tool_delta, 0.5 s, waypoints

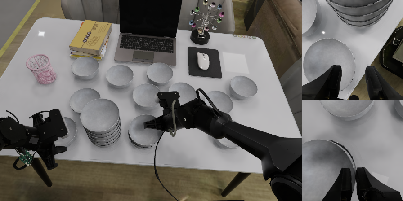R 79 611 306, -24 93 29, 96 18 24, 6. L -242 601 235, 22 93 30, 45 18 -88, 34. Camera 691, 6 83 56, 100 -7 0

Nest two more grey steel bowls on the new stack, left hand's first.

R506507488501503507528 L500500500500500500501
